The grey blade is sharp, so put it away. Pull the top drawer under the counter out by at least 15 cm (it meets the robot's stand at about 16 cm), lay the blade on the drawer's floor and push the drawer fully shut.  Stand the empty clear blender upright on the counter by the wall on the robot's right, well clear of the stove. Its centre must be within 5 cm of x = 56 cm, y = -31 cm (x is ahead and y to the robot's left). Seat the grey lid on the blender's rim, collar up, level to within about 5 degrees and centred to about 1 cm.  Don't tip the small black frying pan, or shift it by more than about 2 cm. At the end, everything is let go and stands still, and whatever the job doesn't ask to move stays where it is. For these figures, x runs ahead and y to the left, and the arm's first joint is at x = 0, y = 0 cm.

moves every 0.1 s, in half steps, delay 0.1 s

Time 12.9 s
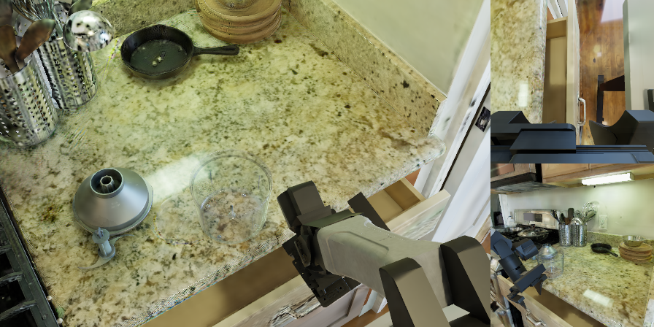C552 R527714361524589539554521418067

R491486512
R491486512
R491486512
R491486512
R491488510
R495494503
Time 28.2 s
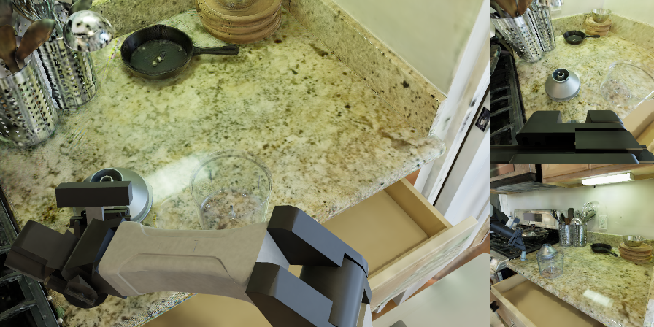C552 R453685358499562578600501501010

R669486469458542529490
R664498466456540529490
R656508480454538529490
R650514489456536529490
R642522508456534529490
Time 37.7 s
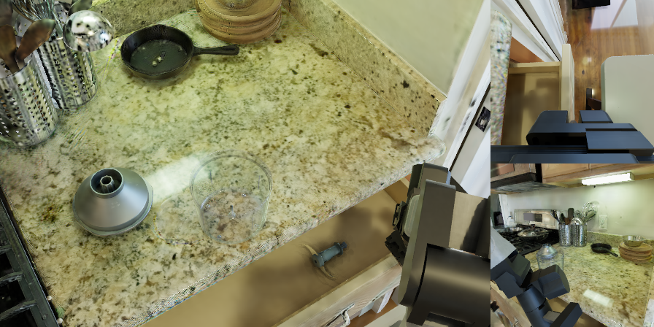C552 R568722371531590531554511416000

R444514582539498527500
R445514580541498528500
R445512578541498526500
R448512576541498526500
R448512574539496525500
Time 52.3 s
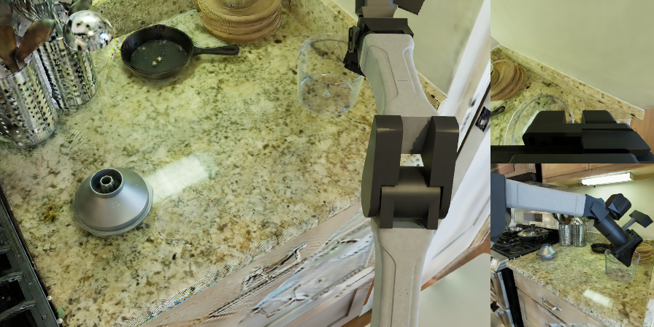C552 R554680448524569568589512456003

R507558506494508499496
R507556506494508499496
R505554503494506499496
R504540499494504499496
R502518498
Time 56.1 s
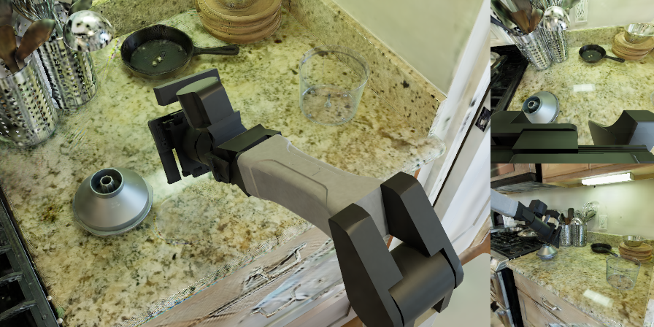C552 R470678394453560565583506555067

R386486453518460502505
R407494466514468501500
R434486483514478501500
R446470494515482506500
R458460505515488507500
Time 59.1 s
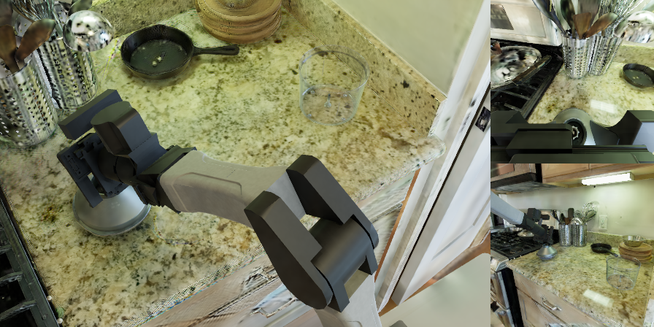C552 R436684393435551556565500576071

R510528490495500495500
R510528490495500495500
R510526490495500495500
R508520492
R505510497
R502504498
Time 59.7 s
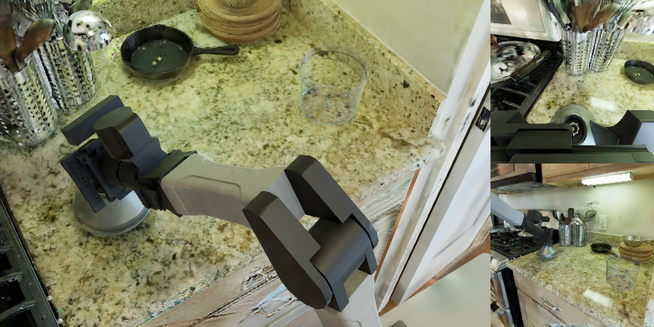C552 R437687392436553555565500576071

hold
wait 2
R502502498500502500460
R502502498500502500460
R502502498500502500460
R502502500498502500460
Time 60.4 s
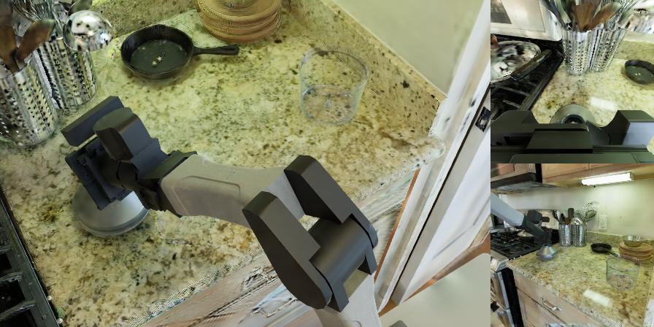C552 R437688391435553555565500576053

R502502500500502500460
R502502500500502498460
R507486497497502495490
R512470492495500495490
R514444493495500495490
R518420494
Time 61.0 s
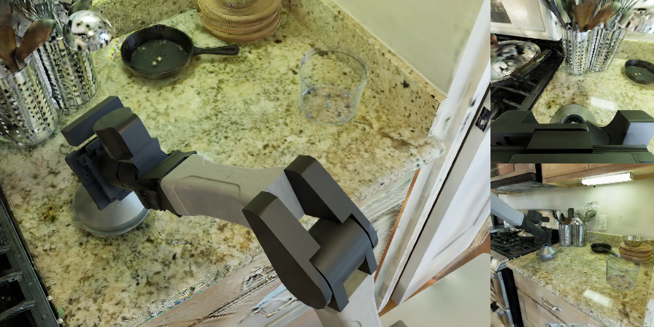C552 R437688391436554554565500576053

R517406498500500500490
R514396503507502506490
R505396507510500510490
R497398512513500513490
R493398515515500516490
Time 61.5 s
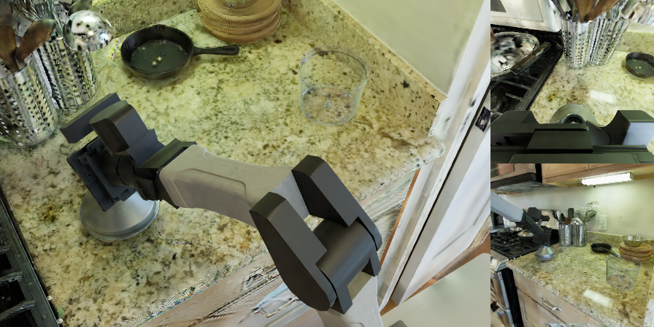C552 R440687389440562551565501576053

R490398516515500516490
R490398516515500516490
R490398516514500518490
R488404516516500518490
R491424514513500515490
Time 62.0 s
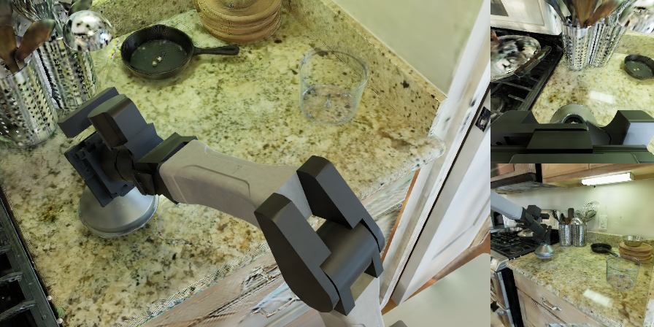C552 R440682389439560552565501576053

R493458511508500510490
R496492507
R501516506
R501518504
R499518504
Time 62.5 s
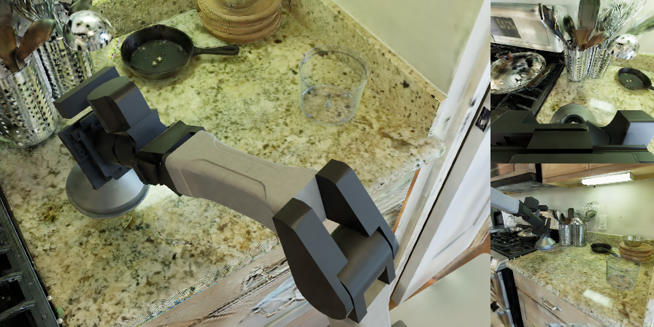C552 R439672390435553555565501576053

R500518502
R498518502
R498518500
R500520500
R500522498
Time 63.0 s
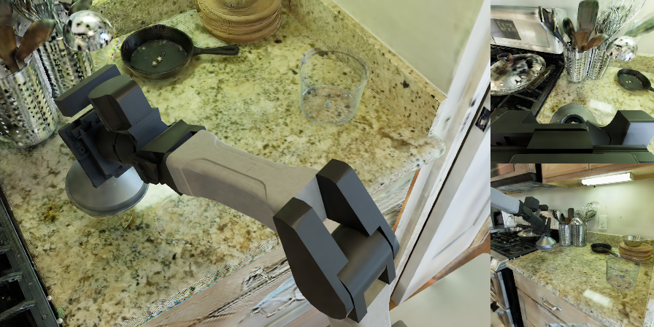C552 R439671391435552555565501576053

R502522498
R502520498
R502514498
R500506498
hold
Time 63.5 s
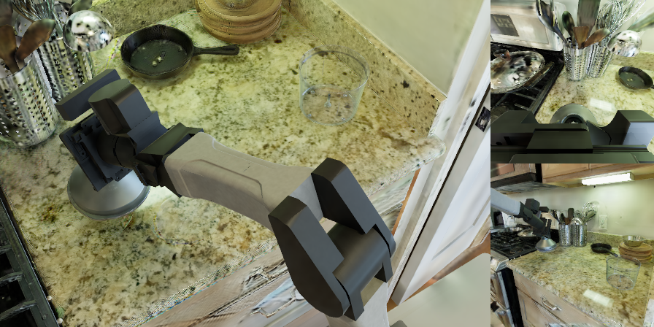C552 R439674391436554554565501576053

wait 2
R523494509500506498490
R544488522498510498490
R584474546498520498490
R615454563498528498490
R637436572498534498490
R644418570500534498490
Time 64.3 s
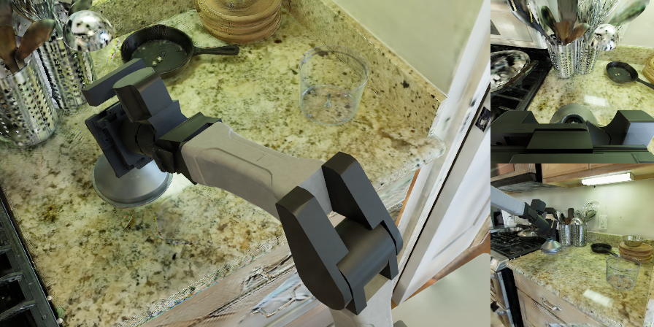C552 R450676400443556560572501569053

R640406569504534501490
R636398570507534504490
R633398574509534504490
R635400574509532504490
R635410574507532504490
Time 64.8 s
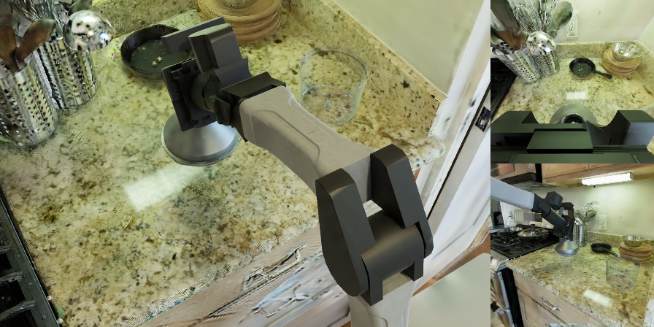C552 R479669417459558571587501549053

R635422574508532502490
R632446575504530501490
R630472577498530498490
R632498577494528499490
R633510574490528498490
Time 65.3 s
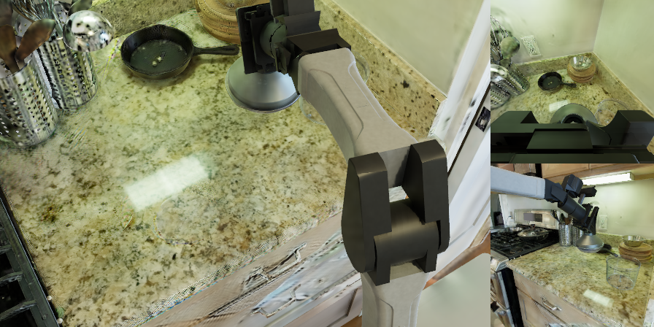C552 R508657436477552582596501527053

R630508569492528498490
R624496567494528499490
R598486555498522500490
R577482542500518500490
R550484526498512500490
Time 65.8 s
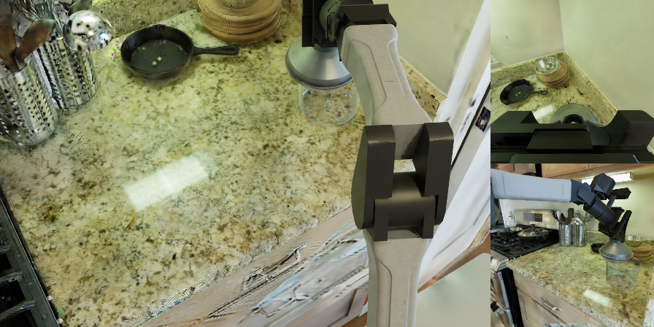C552 R534660452493554584600501508053

R531484517498510500490
R515488506498506500490
R507490495
R506492493
R506490493
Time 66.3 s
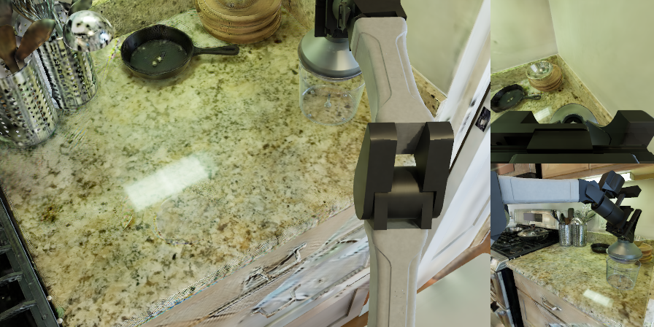C552 R539659456495553585600501505053

R506490493
R505488495
R505488495
R504488499
R504494499
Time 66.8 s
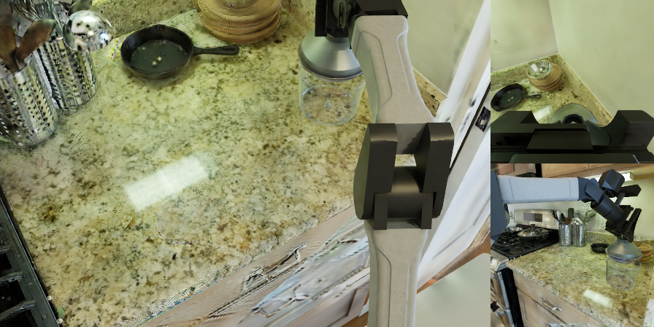C552 R539658456495554584600501505053

R504500499
hold
hold
hold
hold
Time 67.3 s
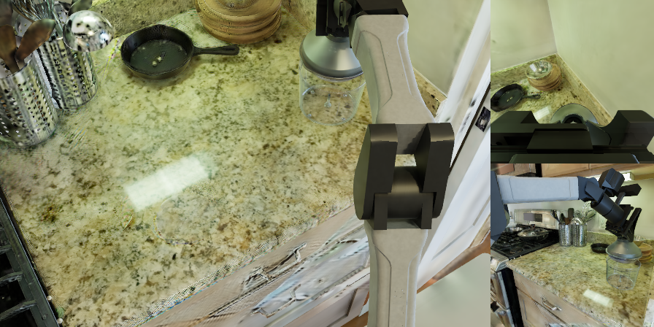C552 R539658455497554584600500504053

R499506506504500501490
R496512509
R496524509
R496532507
R497540505
R495532503
R495518503508500500490
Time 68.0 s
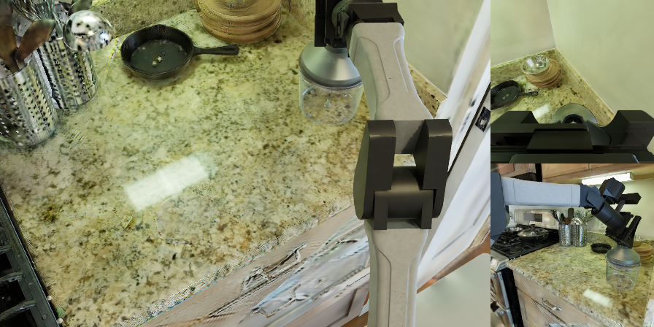C552 R540666455497557582600500504053

R496508501508500500490
R495506493
R496504489
R496504489
R495506487
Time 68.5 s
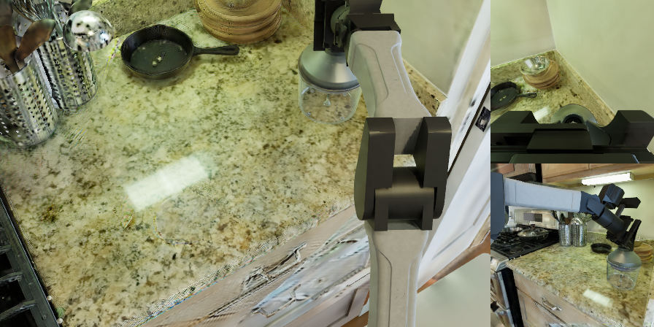C552 R540668457497554584600500503053

R495506487
R495506487
R497506487
R496506489
R496506491
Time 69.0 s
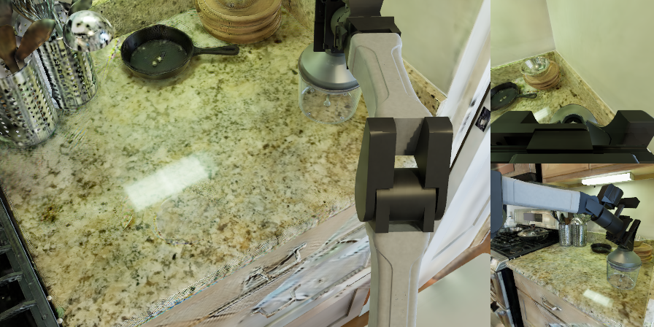C552 R540668457497552585600500503053

R496506491
R500506492
R500506492
R499506494
R499504494
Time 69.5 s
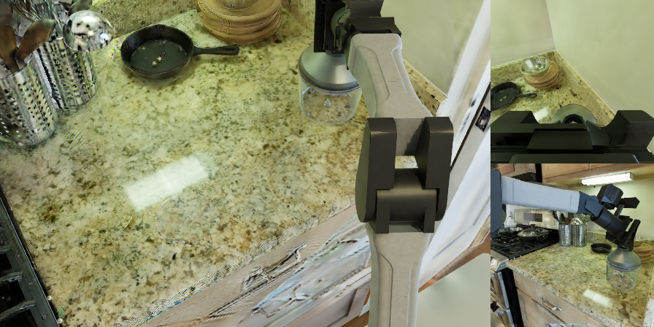C552 R540668456497553585600500503053

R501506494
R501506494
R499504496
R499504496
R501504496
R501504496
R498504498
R498504498
R500504498
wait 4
R498504498498500502521
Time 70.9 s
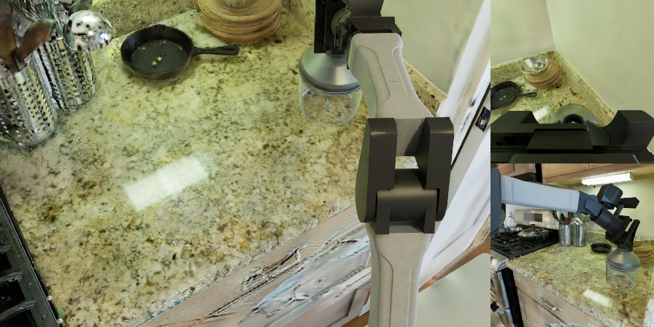C552 R540668456497553585600500503053

R499504494496500501521
R500486492494500501521
R498460498
R496428507506500501500
R496410516514500501500
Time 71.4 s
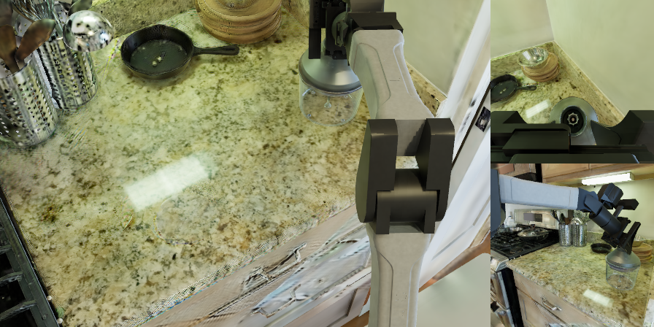C552 R540668451498560580600500503074

R498418489512500501500
R501446459508500502500
R501464414498500502500
R502452392498500502500
R499434395504498501500
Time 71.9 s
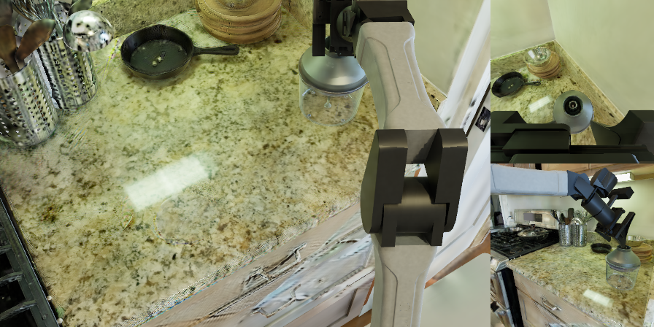C552 R540661440498564576600500503074

R500430402508498502500
R498442428510498502500
R498460448508498502500
R495474476508498502500
R496484491508498502500
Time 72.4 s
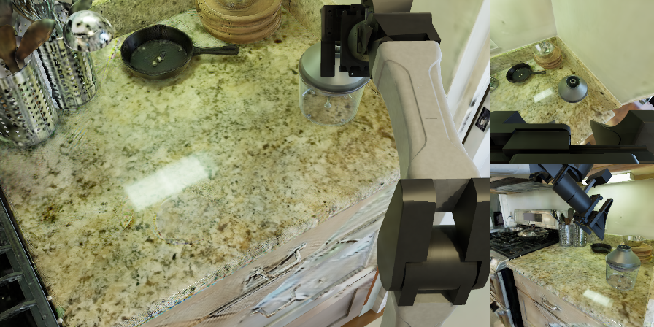C552 R541651419498566575600500503074

R497486505510498502500
R497484514512498501500
R496478519514498501500
R495476521514498501500
R497474524516498502500
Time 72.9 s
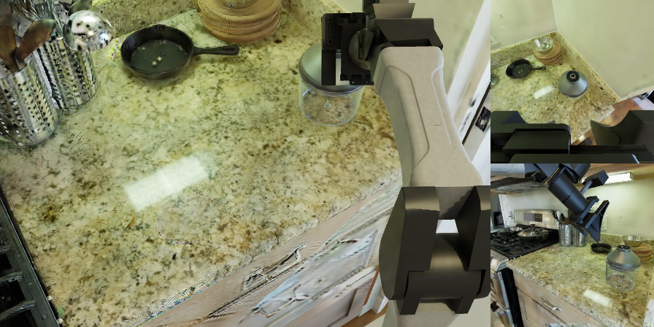C552 R541653416498568573600500503074

R497474524516498502500
R497474524516500502500
R497476524514500501500
R497480522512500501500
R498486516510500500500
R499490512506500501500
R501494506
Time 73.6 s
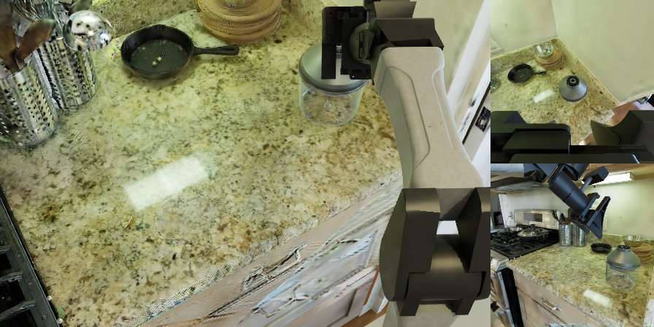C552 R541650418498564577600500503074

hold
hold
hold
hold
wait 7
R500506498
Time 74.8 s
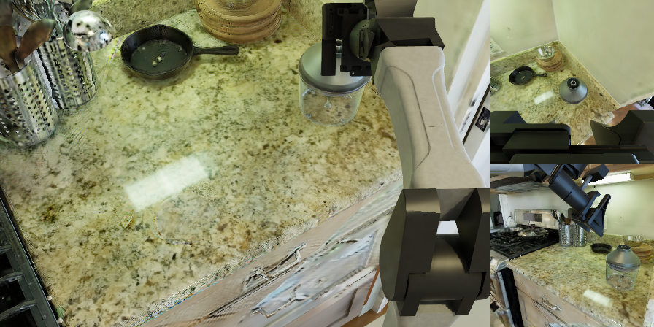C552 R540649419497563578600500503074

R500506498
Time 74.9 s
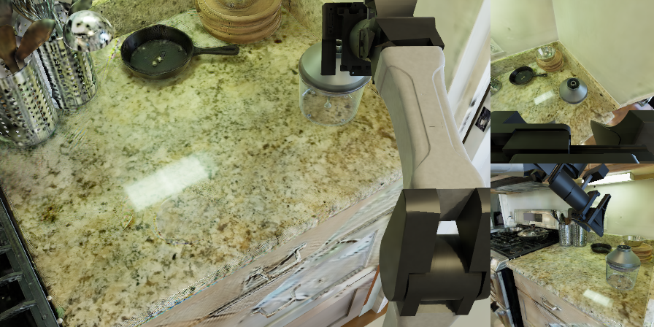C552 R540649419497563578600500503074

done
